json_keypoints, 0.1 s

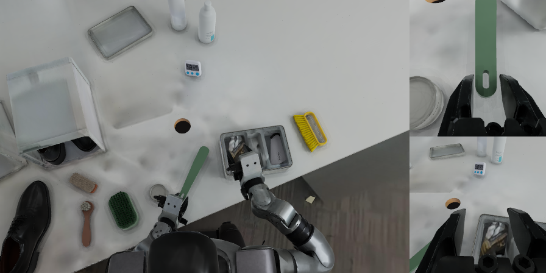R 289 -129 217, 90 27 -36, 28 -96 -1, 44. L 194 39 46, 74 -37 -56, -44 -90 0, 26. Camera 34 -37 1066, 33 0 -94, -4 -100 -1
{"right": {"points": [182.0, -161.3, 260.1, 280.4, -98.7, 217.6, 298.5, -159.8, 217.2]}, "left": {"points": [104.9, 83.8, 112.6, 184.0, 18.8, 45.8, 204.2, 59.6, 45.6]}}

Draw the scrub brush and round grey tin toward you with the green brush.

{"right": {"points": [182.0, -161.5, 260.1, 280.3, -98.7, 217.6, 298.5, -159.7, 217.3]}, "left": {"points": [109.7, 80.3, 97.6, 194.4, 25.3, 32.1, 203.6, 43.0, 32.1]}}
